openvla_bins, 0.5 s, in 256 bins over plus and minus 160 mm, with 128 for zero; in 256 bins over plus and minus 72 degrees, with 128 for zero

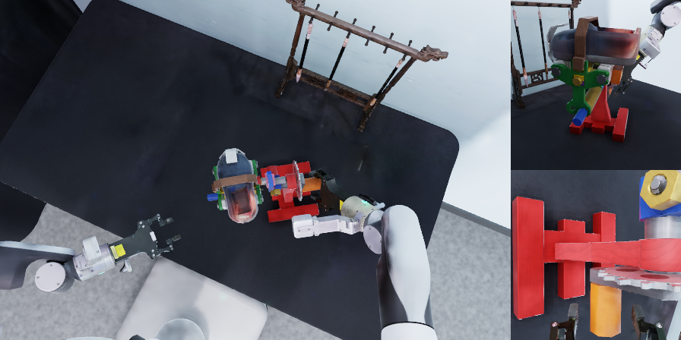R 152 40 947, -43 -32 84, -12 -90 -41, 56. L -198 141 883, 88 -34 32, 43 87 -23, 37. Camera 1029, 0 -24 -97

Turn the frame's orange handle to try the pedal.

125 125 135 128 128 128 204 128 128 128 128 128 128 140
